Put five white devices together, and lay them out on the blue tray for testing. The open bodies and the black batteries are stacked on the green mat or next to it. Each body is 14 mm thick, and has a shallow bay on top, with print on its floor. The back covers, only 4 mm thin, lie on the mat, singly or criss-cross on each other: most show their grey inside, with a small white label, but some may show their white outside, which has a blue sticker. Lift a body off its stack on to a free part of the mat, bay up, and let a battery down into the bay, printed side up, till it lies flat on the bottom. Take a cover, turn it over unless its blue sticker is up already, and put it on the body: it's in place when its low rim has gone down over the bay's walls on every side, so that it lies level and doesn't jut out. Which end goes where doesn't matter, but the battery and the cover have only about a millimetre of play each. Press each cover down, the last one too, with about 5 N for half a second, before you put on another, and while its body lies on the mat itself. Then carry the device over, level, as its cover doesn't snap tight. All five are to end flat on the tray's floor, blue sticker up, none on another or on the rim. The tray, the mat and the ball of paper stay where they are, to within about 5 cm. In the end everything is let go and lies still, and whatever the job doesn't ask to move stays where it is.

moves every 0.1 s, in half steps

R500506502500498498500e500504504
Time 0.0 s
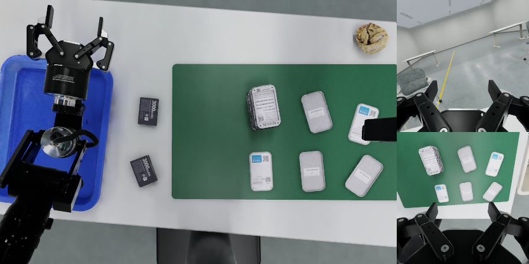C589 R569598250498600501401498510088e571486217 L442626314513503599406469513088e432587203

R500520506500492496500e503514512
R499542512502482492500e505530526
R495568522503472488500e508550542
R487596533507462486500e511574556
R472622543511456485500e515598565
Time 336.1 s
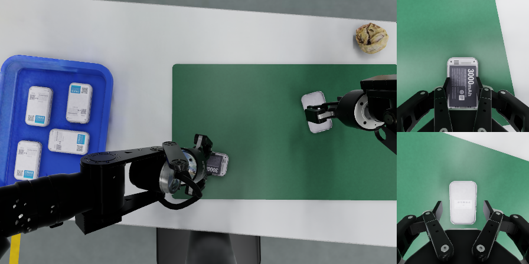C589 R574662268492598519404498473073e591552223 L506668232535593493520500598047e440566229

hold
L502502500500500500490
L504504500
L504504498500500500504
L504504498e500510494
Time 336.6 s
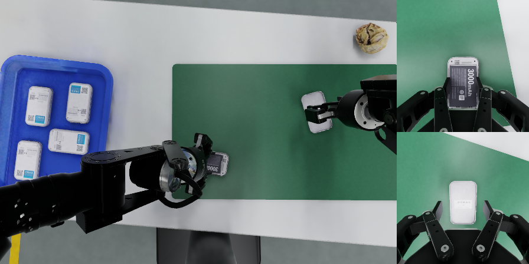C589 R574662268492598519404498473073e591552223 L506669232535593494520499598047e440566229

L504504496
L504502498500500500490
hold
L502500500500500500504
hold
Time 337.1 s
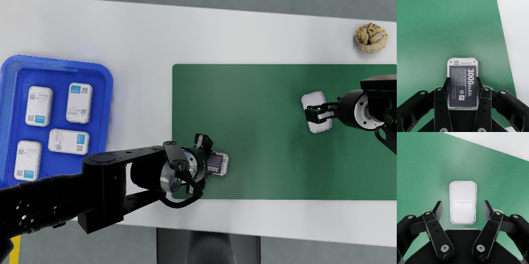C589 R574662268492598519404498473073e591552223 L506669232535593493520499598047e440568228

hold
L500500500500500500490
hold
L500500500500500500504
L500500500500500500514
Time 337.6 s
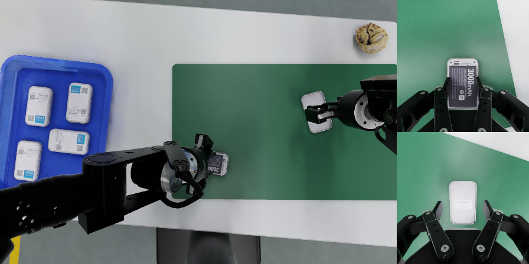C589 R574662268492598519404498473073e591552223 L507669232535593493520499598048e440568228

L500500500500500500510
L500500500500500500506
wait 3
L500496500
L500494502
L500484502
L500474500
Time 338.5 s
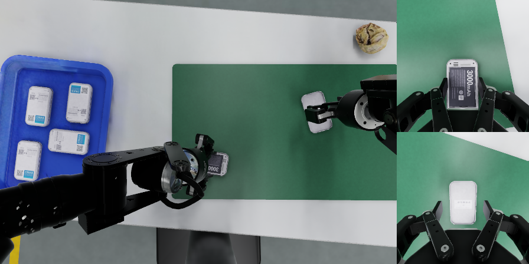C589 R574662268492598519404498473073e591552223 L507669232535593493520500598056e440567229

L496442504494494496500
L494412506488490491500
L494390510479480483500
L490376510471472475500
L491376512465466470520
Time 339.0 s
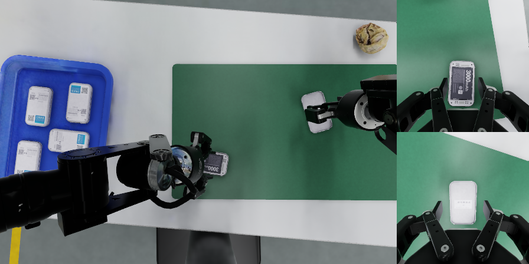C589 R574662268492598519404498473073e591552223 L506658232541591489514506599059e433562230

L491378514458462466520
L491382516456462464514
L491386518456460462500
L491390520456460462500
L491394520454458460500e431472477
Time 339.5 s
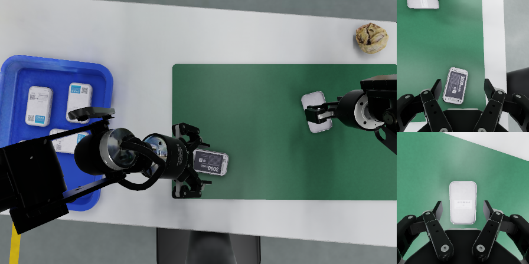C589 R574662268492598519404498473073e591552223 L505644234556581481499523597076e422557229

L489400521454458460500e437476475
L489404519452458460500
L489408521454456460500
L487412523454456460500
L487414523454456460500
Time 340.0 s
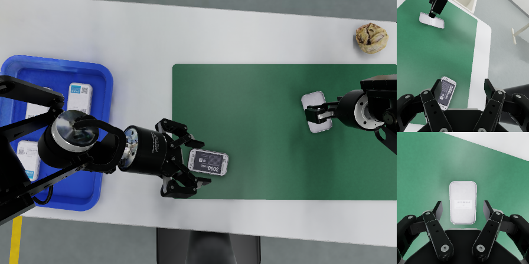C589 R574662268492598519404498473073e591552223 L504630236575563478486548587076e413555225

L485416525454456460500
L485418525454456462500
L485420525452456462500
L483422525452456462500
L483424525452456460500
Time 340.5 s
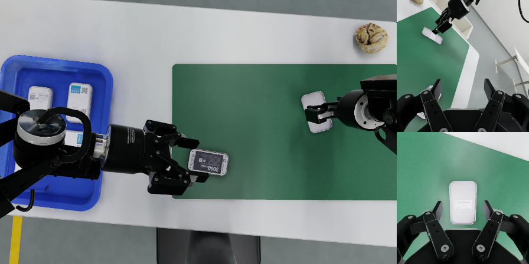C589 R574662268492598519404498473073e591552223 L503620238587545482480567572076e408555220

L483426523452456460500
L481428523452456460500
L481430523452456462500
L481430523452458462500
L481432523452458462500
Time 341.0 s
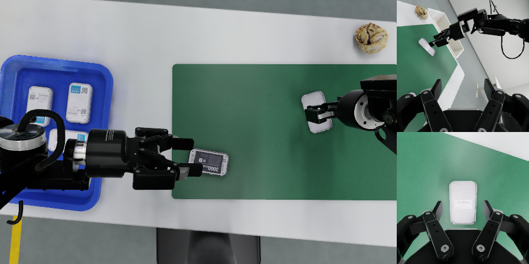C589 R574662268492598519404498473073e591552223 L501609242597523495482586548076e402558213

L481432523454458460500
L481434521454456460500
L481436521454456460500
L479440521452456460500e475528427
L479444523452456462500e478532423
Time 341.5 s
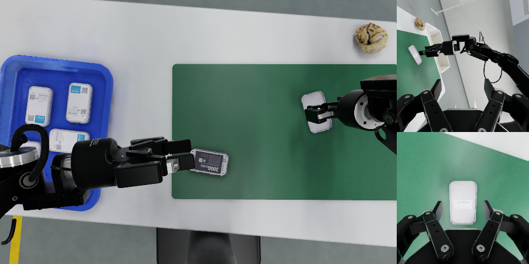C589 R574662268492598519404498473073e591552223 L499600245599505512492597525076e399560205

L479454523452458462500
L479462521452458462500
L481474517463468472500
L485482513473476479500e496522452
L488490509483484487500e496516466
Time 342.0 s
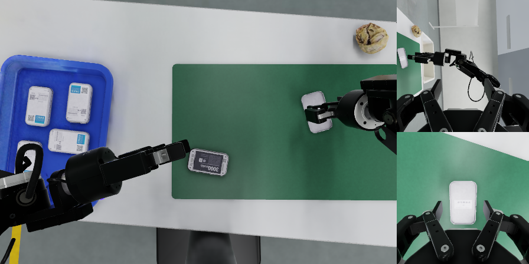C589 R574662268492598519404498473073e591552223 L497595247596494529505600505076e397564197

L490494506490490492500
L494496502494494494500
L498496500
hold
hold
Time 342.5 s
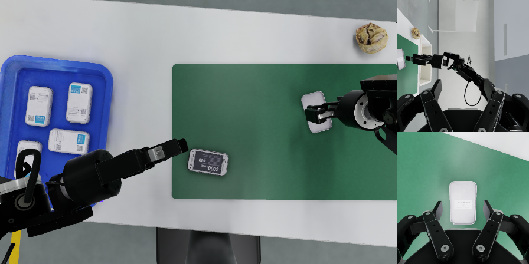C589 R574662268492598519404498473073e591552223 L496595248594492533508600501076e397566194

hold
hold
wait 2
R500512500
R500524500
R500534500
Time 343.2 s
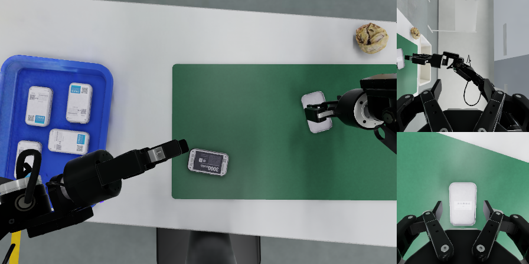C589 R574663269492598520404498474073e590552223 L496594248594492532508600501076e397566194

R502544496
R502546494
R502546494
R500544494
R500540494
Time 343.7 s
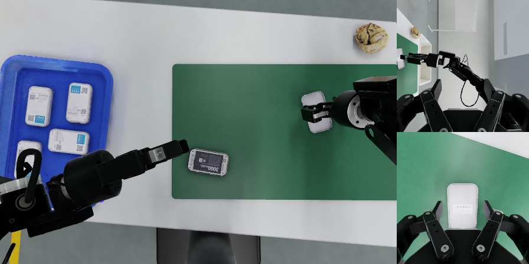C589 R574668269492598520404498474073e586557223 L496594248594492532507600502076e397566194

R500538494
R500536494
R500530494
R500526494
R500522494
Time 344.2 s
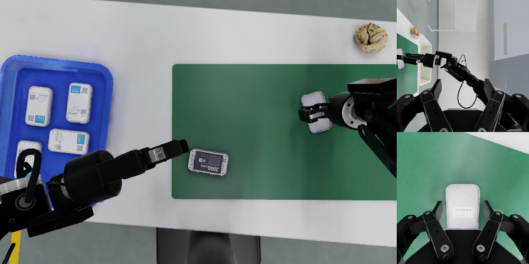C589 R574672269492598520404498474073e582562222 L496595248594492532507600502076e397566194

R502516494
R502512494
R502510494
R502508494
R500506494
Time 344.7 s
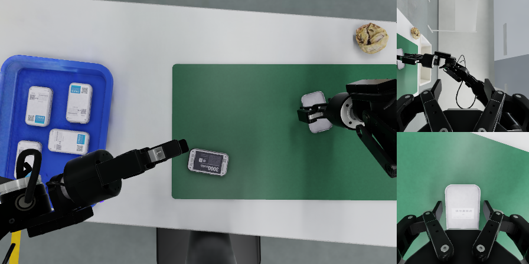C589 R574673269492598520404498474073e581563221 L496595248594492532508600502076e397566194

R500504496
R500504496
hold
hold
hold
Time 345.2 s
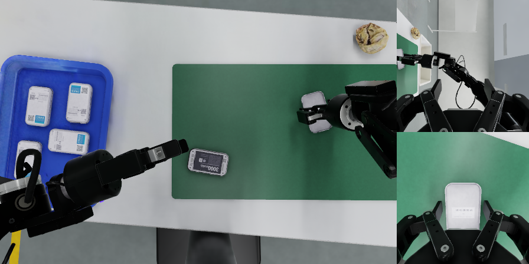C589 R574674268492598519404498473073e580564221 L496595248594492533508600502076e397566194

R500498500500500500480
R500498502500500500480
R500498502500500500486
R498498500500500500494
R498498500500500500495
R498498500500500500495
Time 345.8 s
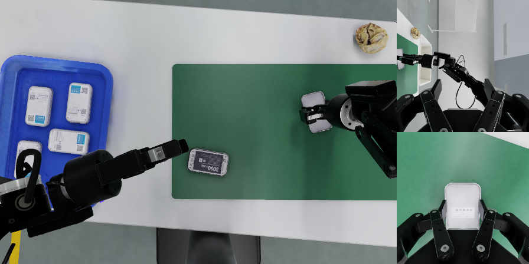C589 R575674268493598519404498473059e581564221 L496595248594492532508600502076e397566194

R498496500500500500505
R498492500
R498480502
R500468502
R502458506
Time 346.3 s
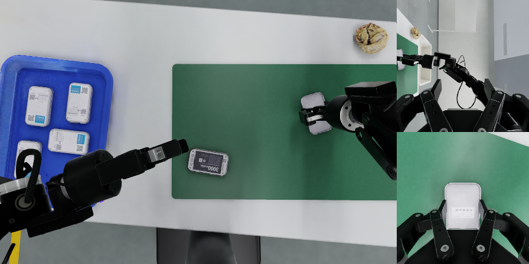C589 R574673267492598519404498473059e582562221 L496595248594492532508600502076e397566194

R502462508
R502470508
R502478506
R502486506
R502490506
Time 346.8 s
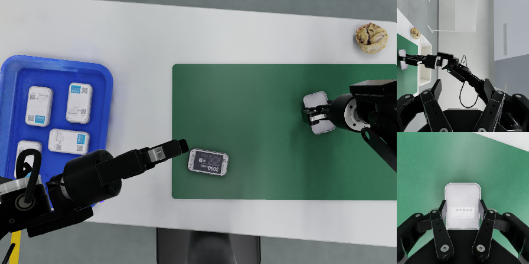C589 R574670267493598519404498473059e586558222 L496594248594492532508600502076e397566194

R502492508
R500494506
R500496506
R500498504
hold
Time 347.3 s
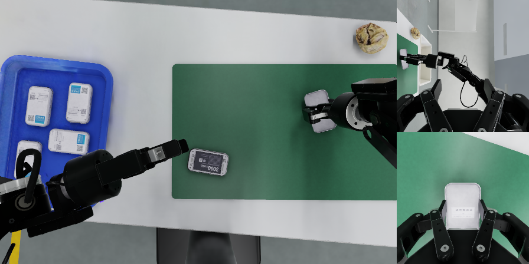C589 R574669268493598519404498473059e586558223 L496594248594492532508600502076e397566194

hold
hold
hold
hold
R496502496
R496502496
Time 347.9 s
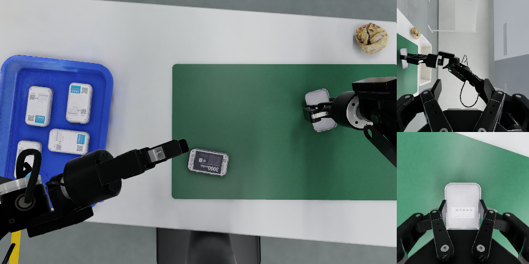C589 R575668269493598519404498474059e586558223 L496595248594492532507600502076e397566194

R498502496
R498502496
R481504487496502506500e502502498
R436504465491506526500e512504493
R367494434482512555500e523506485
R290466409474520587500e539508474
R225412398471528617500e552510464
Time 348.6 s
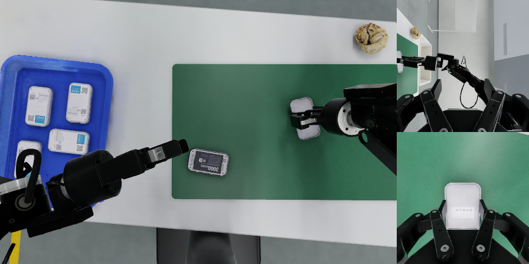C589 R565669264480597515404484476059e587558222 L496595248594492532507600502076e397566194

R266414421477524601500e547508468
R241348432477528619500e554508461
R306368459484522593500e541506468
R288300470485524613500e548506462
R343332483490520589500e537504470
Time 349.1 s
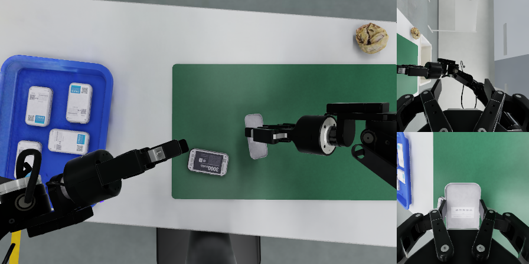C589 R528651252432573510426433492059e594559217 L496595248594492532507600502076e397566194

R336266495491522607500e544502462
R380310501494518582500e535502470
R384256509494520596500e540500464
R420306510497516574500e533500470
R431270513500516582500e535498466
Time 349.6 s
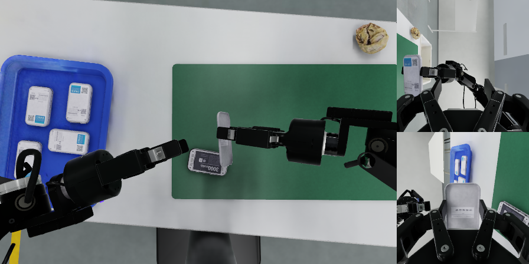C589 R510626252410541514458409500059e599560213 L496595248594492532507600502076e397566194

R449270514502516580500e535498466
R465294514501514570500e531498471
R478344511502510552500e523498477
R490394508502508536500
R498434506501506522500
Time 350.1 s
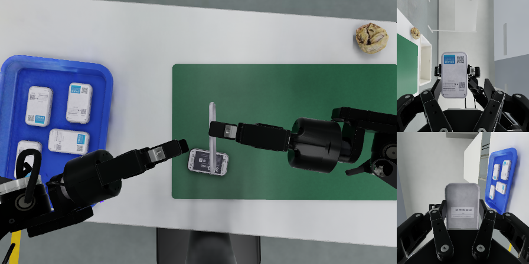C589 R503598253403510520490401501059e603560209 L496595248594492532507600502076e397566194

R500460506501504514500
R502476506500502508500
R504486504
R504492504
R504498502
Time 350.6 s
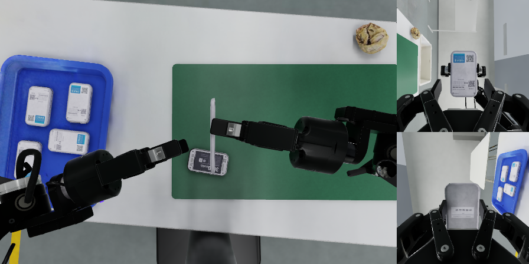C589 R503594254402505521495400501059e603560208 L496595248594492532507600502076e397566194

hold
R502506500
R500506498
R500506500
R500506500
R500506500
R500506498
R498504498
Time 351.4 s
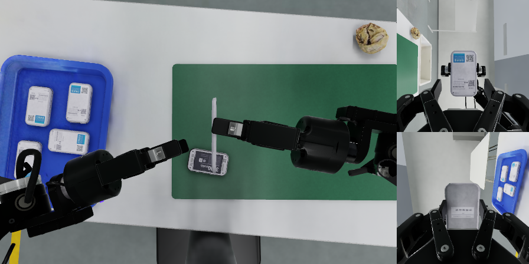C589 R504594254402505521495400501059e603559208 L496595248594492532507600502076e397566194

hold
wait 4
R498496500
L516498501
L528498501
L532498501
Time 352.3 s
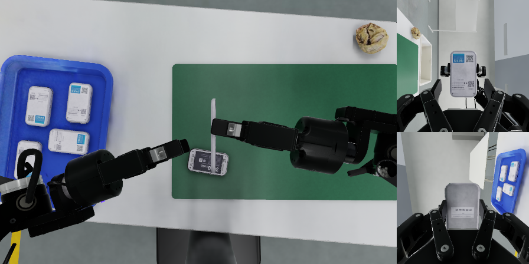C589 R503595254402506521494400501059e603560208 L497595248594493532507600502076e397566194

L538496500e520530489
L538496500e521534487
L538496500
L534498498
L528498499
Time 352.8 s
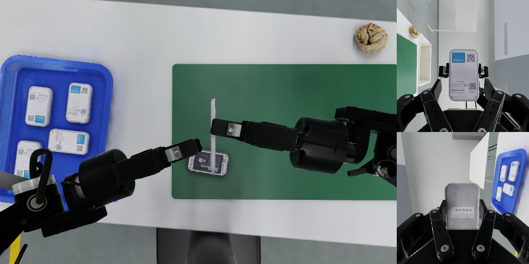C589 R503594254402505521495400501059e603560208 L502594248594493532507600502076e400570193

L520498499
L514498499e509516488
L514498499e511518487
L516498501
L520496499
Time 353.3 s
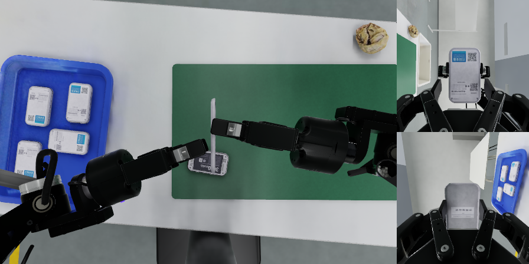C589 R503594254402505521495400501059e603560208 L504594248594493532507600502076e401572192

L520496499
L516498499
L512498499
L506498500
hold
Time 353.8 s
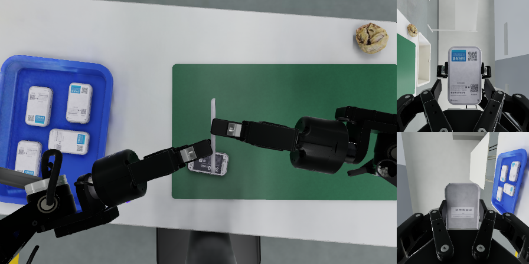C589 R503594254402505521495400501059e603560208 L506594248594493532507600501076e403574192

hold
hold
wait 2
L500500500500500500477
L500500500500500500477
L500500500500500500484
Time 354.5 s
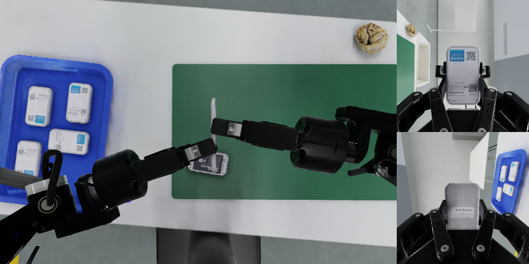C589 R503594254402506521495400501059e603559208 L506594248594492533508600502059e403574192

L500502500500500500494
L500502500500500500494
L500502500500500500494
L500502500500500500504
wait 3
R500500500500500500517
R500500500500500500517
R500500500500500500513
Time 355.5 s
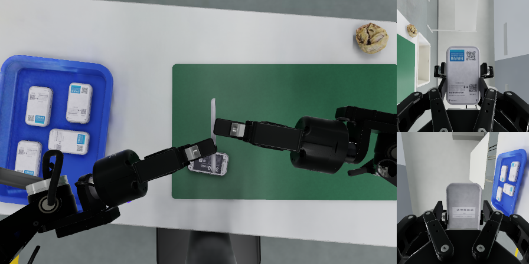C589 R503594254402505521495400501073e603559208 L506594248594492533508600502059e403574192

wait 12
L496502500
L494502500
L476502501
L460504500
L441518487502506506500
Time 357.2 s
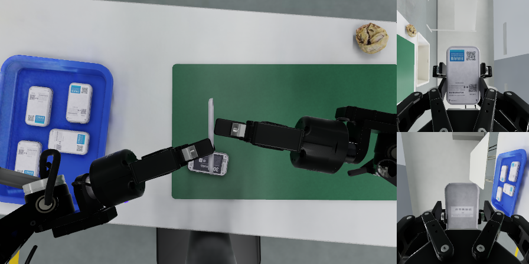C589 R503594254402505521495400501075e603559208 L505594248594492532508600502059e402573192

L427532473507514512500e469470479
L450550450511524522500e475474489
L473562433517534527500
L502572420522540533500
L522578411524544537500
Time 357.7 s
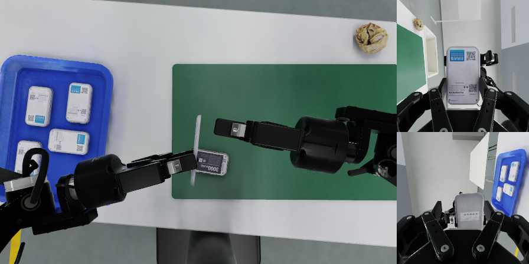C589 R503594254402505521495400501075e603559208 L500599241598499521499600508059e399570191

L523564427519536529500
L529568427521538531500
L535570424523538531500
L538578420528542535500
L540584418532544537500e520500551
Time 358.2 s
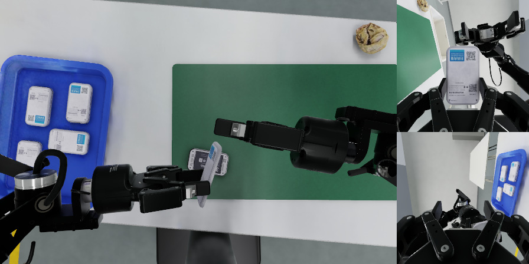C589 R503594254402505521495400501075e603559208 L504608231599513503487597521059e401570195

L538586420534546537500e525498557
L537588422536546536500
L531590429538546536500
L525592433540546536500
L517592441542546536500
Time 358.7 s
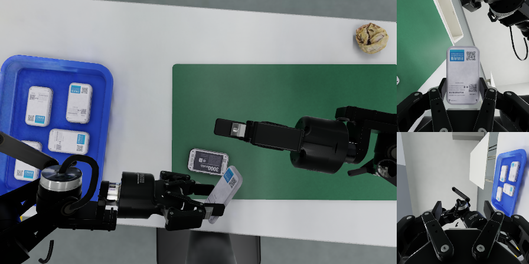C589 R503594254402505521495400501075e603559208 L509620220594531485478589540059e404570202

L512592447542546536500e537492562
L506592456544546536500e539490566
L502592462544546534500
L497590472546546534500
L491588480546546534500
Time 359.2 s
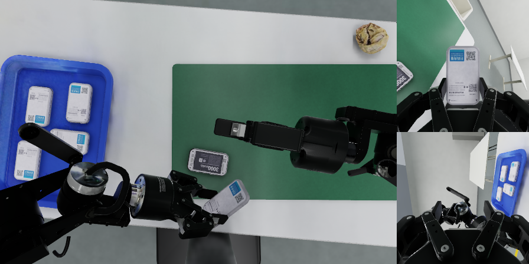C589 R503594254402505521495400501075e603559208 L511631214584548474475576560059e409570209

L487586489547544532500
L484586497547544532500
L480584507549544532500e551480560
L479582515549544532500e553478562
L477578525549544532500
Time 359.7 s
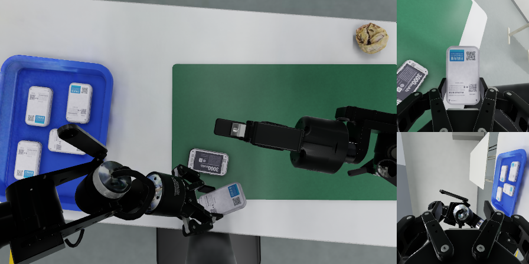C589 R503594254402505521495400501075e603559208 L509644213568567471481555581059e416568217

L475574533551544530500
L474570541551544530500
L472568547551544528500
L473564557551544528500
L473562563551544528500e564472549
